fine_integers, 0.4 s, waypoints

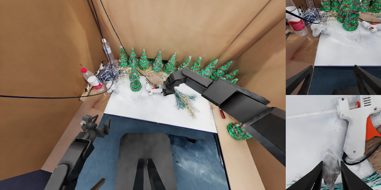R 539 -143 51, -1 16 -99, 100 8 0, 33. L 330 251 128, 87 -15 -47, -16 -99 0, 77. Base. Camera 217 27 589, 50 0 -87, 0 -100 0
53945,-14331,5108,-20489,-22209,-1681,3277,33028,25105,12840,26088,-2090,15738,7713,0,0,0

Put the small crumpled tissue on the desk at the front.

53152,-8413,5833,-20375,-21949,-2170,3071,33047,25095,12841,26082,-2065,15747,7752,-1,0,1
